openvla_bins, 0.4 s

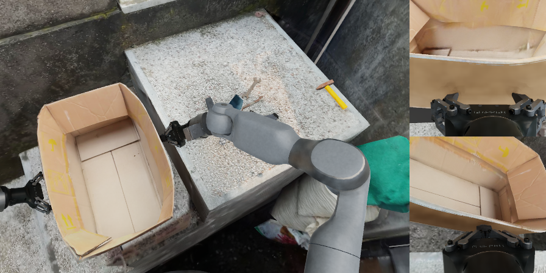R -173 11 966, -78 19 60, -33 -94 -12, 0. L -489 187 932, 64 2 77, 44 81 -39, 102. Camera 1103, 7 -47 -88

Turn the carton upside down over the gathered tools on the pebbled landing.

125 123 104 134 127 137 0 123 121 105 130 123 128 254
